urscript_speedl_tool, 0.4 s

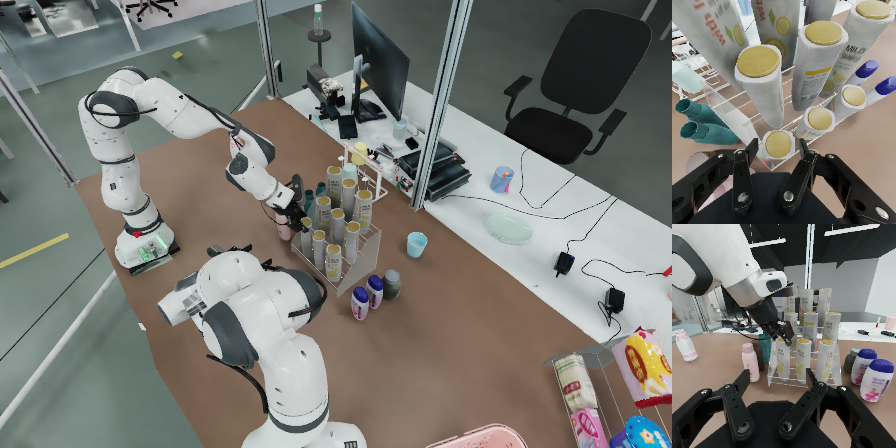R -240 1022 756, 61 23 76, 78 0 -62, 88. L -109 1057 920, 51 85 8, 15 0 -99, 68. Camera 1262, 0 76 65, 100 0 0

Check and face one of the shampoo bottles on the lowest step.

speedl(in_tool([0.000, 0.000, 0.000, 0.00, 0.00, 0.00]), a=5) # right
rq_move(0) # right
speedl(in_tool([-0.003, -0.001, 0.027, 0.00, 0.00, 0.01]), a=5) # left
rq_move(55) # left
